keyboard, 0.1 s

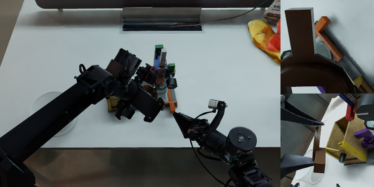R 108 646 310, -71 14 69, 50 80 35, 30. L 13 658 385, 47 83 30, -54 54 -65, 71. Camera 852, 0 86 51, 100 0 0

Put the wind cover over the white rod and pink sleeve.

R> a1 L> r1 x41
